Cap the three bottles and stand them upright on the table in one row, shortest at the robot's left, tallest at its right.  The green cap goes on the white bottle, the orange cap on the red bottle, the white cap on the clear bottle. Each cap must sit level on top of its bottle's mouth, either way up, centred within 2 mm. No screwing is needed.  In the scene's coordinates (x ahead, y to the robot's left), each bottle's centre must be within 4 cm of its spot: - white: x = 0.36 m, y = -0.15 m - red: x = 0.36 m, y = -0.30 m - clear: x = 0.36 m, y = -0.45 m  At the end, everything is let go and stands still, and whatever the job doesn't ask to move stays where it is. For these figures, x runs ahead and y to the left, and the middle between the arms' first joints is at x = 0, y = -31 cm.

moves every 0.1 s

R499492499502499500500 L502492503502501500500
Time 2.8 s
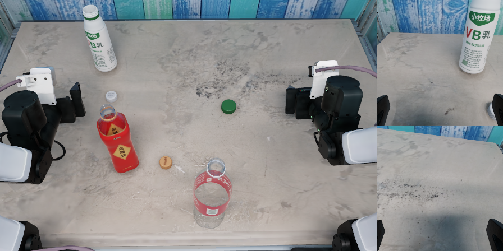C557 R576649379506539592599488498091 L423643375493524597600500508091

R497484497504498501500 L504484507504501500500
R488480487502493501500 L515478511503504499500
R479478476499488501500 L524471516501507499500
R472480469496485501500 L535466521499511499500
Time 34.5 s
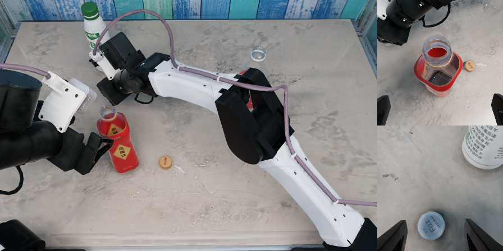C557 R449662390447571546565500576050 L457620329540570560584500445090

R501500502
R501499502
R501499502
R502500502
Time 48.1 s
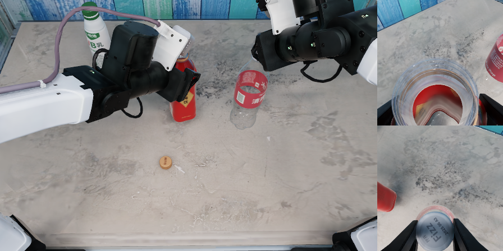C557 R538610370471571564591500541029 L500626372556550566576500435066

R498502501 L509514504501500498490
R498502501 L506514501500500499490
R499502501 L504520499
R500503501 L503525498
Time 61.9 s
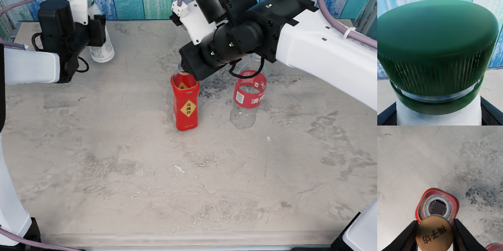C557 R502614365459578548576500565029 L439630423511525596599500489054

R505490502 L500502500
R504489502 L500503500
R504489502 L500502500
R504490501 L500502500
R503492501 L500502500
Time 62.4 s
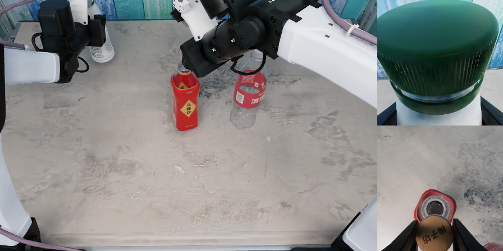C557 R503612366459577548576500565029 L439630423511525596599500489054

R502496499 L500502500
R501498499 L500502500
L500502500
L500502500
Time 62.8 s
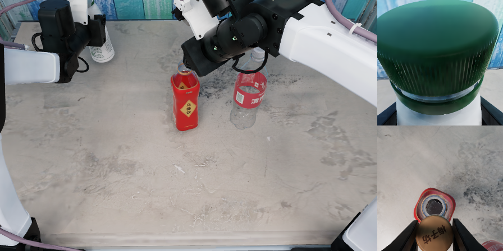C557 R503612366459578548576500565029 L439630423511525596599500489054

hold
hold
R496499504 L500493499501500500490
R493498507 L501485497503500500490
R490499509 L501472493506501500490
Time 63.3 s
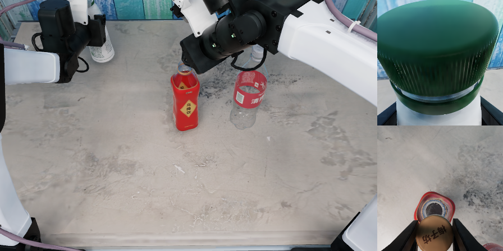C557 R502611367458577548576500565029 L439630423511525596599500489054

R489503509 L502460489508501499490
R492506506 L507463477507503499490
R494507504 L513467467507505500490
R495507502 L518477460505506500490
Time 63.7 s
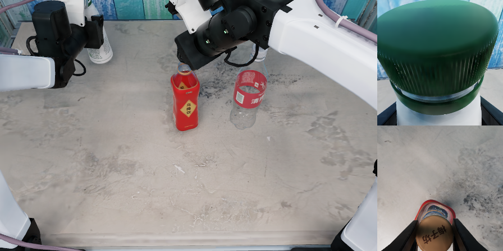C557 R500612369459577548576500565029 L440627417512523596599500488054

R495506502 L523486459504508500490
R495507502 L524489460504508500490
R495508501 L523488460504509500490
R496509501 L523485460505509500490
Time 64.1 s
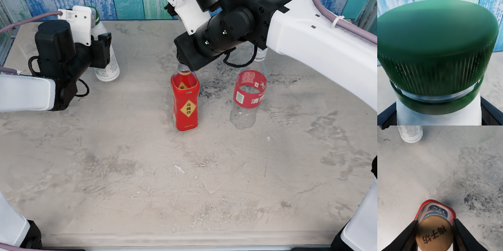C557 R500612369459578548576500565029 L446630404518526595598499481054

R496510501 L523483460506509499490
R496512502 L523484460506509499490
R496514501 L523486460506509500490
R496515501 L522486460505509500490
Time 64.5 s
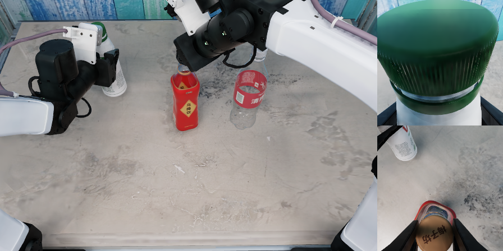C557 R500613370459578548576500565029 L453631391525526593597499474054

R497515500 L522486460505509499490
R497514501 L521486460505509499490
R497514501 L520488460505509499490
R496511500 L514489472504506500490
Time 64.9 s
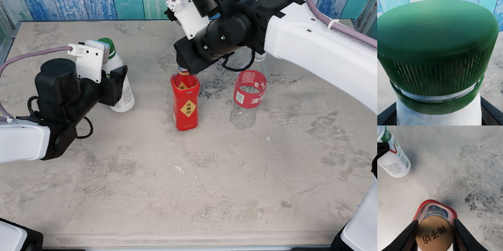C557 R500615370459578548576500565029 L459631379533525591594499466054

R496510500 L511495478503505500490
R497509500 L509501482502504500490
R497509500 L508506480502504500490
R497510500 L506505486502503500490
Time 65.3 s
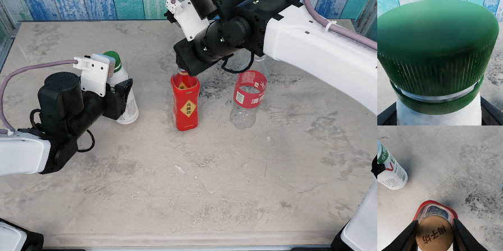C557 R500617370459578548576500565029 L462636374537527589592499462054

R498507500 L504500493504501500490
R499502501 L502498498504500499490
L502501499
L501506499
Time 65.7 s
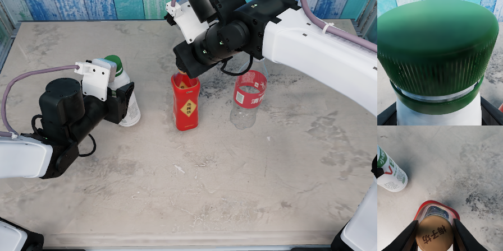C557 R500618370459578548576500565029 L462636373538525589592499461054

R499501500 L501507499501500501490
L501507499
R499500499 L501506499
L501503498
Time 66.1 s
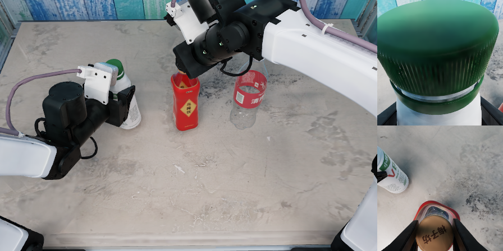C557 R499618370459577548576500565029 L462639373538525589592499461054

hold
L500500498
hold
hold
